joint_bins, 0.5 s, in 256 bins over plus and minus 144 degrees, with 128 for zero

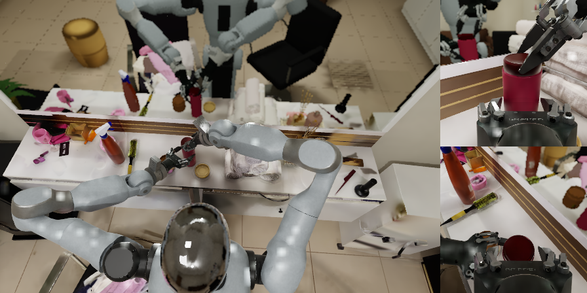R joints 57 73 -92 96 126 -30 5, 532 127 191, 35 54 -77, 84 -55 0, 72. L joints 146 17 -79 -122 -83 -6 -17, 533 124 112, 77 -54 -35, -57 -82 0, 71. Camera -103 -40 1176, 53 1 -85, 6 -100 2

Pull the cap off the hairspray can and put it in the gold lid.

128 128 128 128 127 128 128 37 128 128 128 128 128 128 128 53
